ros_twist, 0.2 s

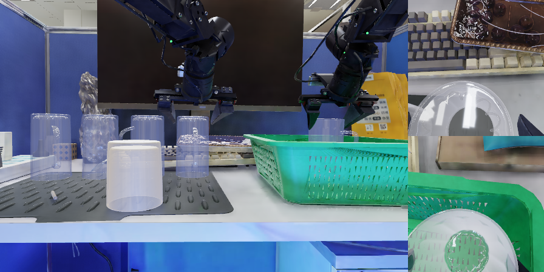R 570 -287 123, 66 2 -75, 4 -100 0, 75. L 557 25 132, 77 10 -62, 12 -99 -2, 87. Camera -29 -2 119, 100 0 -4, 0 -100 1

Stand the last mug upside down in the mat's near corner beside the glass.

right_twist: {linear: {x: 0.004, y: -0.003, z: 0.019}, angular: {x: 0.02, y: -0.04, z: -0.02}}
right_gripper: {position: 0.057}
left_twist: {linear: {x: -0.005, y: -0.004, z: 0.012}, angular: {x: -0.01, y: 0.00, z: 0.00}}
left_gripper: {position: 0.088}
